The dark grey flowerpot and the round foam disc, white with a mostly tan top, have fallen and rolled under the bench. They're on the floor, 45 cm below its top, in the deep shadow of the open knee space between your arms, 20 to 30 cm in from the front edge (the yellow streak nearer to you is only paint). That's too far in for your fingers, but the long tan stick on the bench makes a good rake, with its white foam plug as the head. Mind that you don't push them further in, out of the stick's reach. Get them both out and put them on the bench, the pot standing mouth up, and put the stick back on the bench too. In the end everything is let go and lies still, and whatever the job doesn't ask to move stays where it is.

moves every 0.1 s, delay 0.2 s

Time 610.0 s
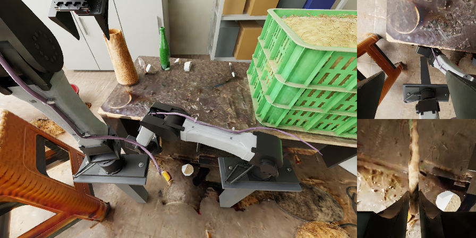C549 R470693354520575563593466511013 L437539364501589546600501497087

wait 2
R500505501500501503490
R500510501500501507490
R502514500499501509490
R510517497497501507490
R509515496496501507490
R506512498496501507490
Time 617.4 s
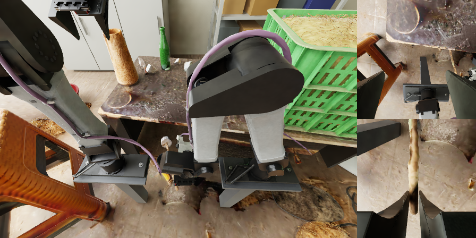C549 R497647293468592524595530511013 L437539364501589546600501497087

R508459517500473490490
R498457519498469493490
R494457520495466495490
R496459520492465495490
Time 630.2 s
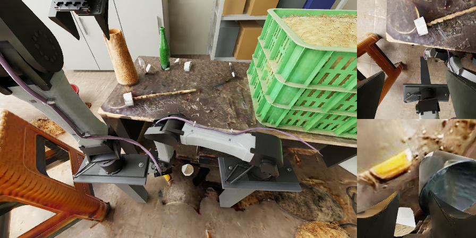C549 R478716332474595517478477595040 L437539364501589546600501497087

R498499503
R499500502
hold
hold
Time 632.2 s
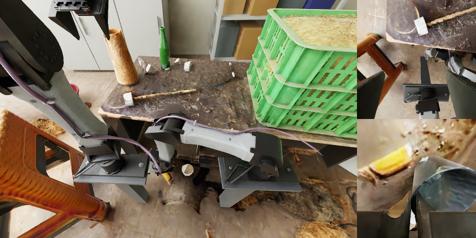C549 R482715332477596516478478595006 L437539364501589546600501497087

R501426491497519511495
R519435480494523507495
R532444472491525503495
R537448468489527500495
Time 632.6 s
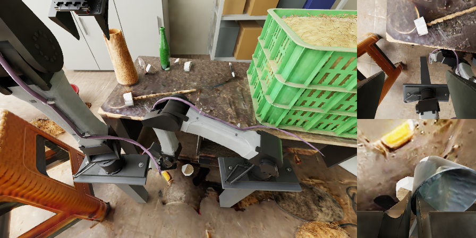C549 R488696328476596517489480597006 L437539364501589546600501497087

R533446468489528500495
R526441469490530500495
R522438470491531500495
R517434473494532501495
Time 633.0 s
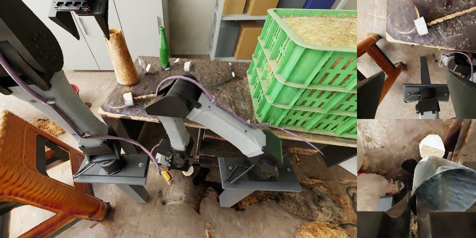C549 R505680318487599510514491599006 L437539364501589546600501497087

R515432476497532501495
R502430483501530504495
R492430490505528506495
R480429497507525509495
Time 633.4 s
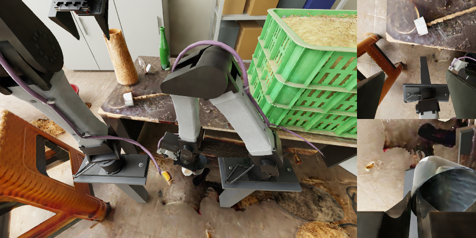C549 R516659309495600506542497591006 L437539364501589546600501497087

R476428502509522510495
R471428505509516511495
R462427507509511513495
R461425510508503513495
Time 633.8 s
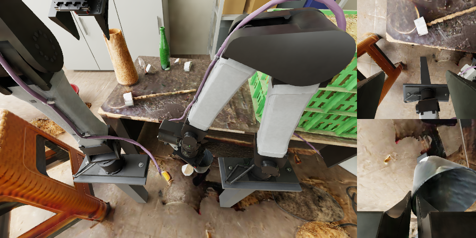C549 R514636305496599509560495580006 L437539364501589546600501497087

R464424512507498511495
R469425521509491509495
R472426528511484507495
R478434543513479505495
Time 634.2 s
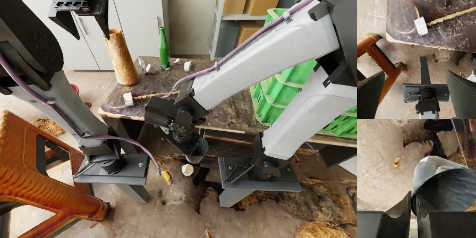C549 R506614307490599514563496577006 L437539364501589546600501497087

R483441556515476502495
R489456568515475499495
R492469574514473496495
R497488576512474493495
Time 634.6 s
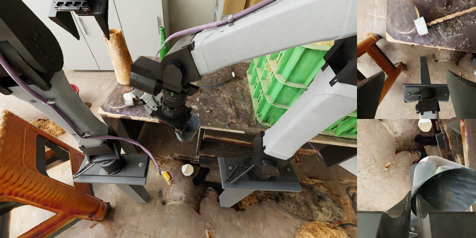C549 R499595319483597520549491587006 L437539364501589546600501497087

R500499575510475492495
R499510564508478495495
R496516554506481499495
R496519531504486500495
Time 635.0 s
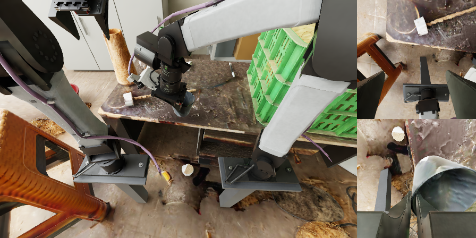C549 R498593343485596525530480593006 L437539364501589546600501497087

R496521514502490500495
R498519502501494500495
R502519497500496499495
R503512497
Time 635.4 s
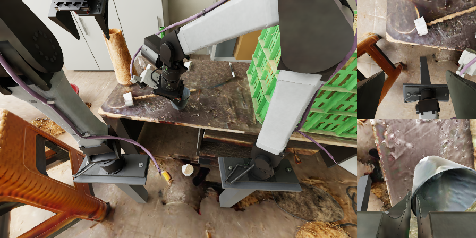C549 R496599354481594528519476595006 L437539364501589546600501497087

R502506498
R501503498
R501502498
R501502498
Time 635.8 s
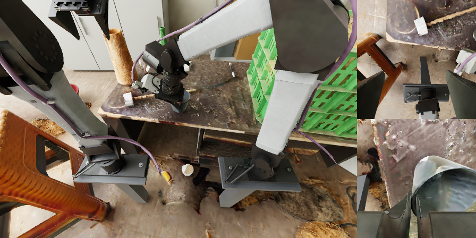C549 R497603354482595527516476596006 L437539364501589546600501497087

R501502498
R501502498
hold
hold
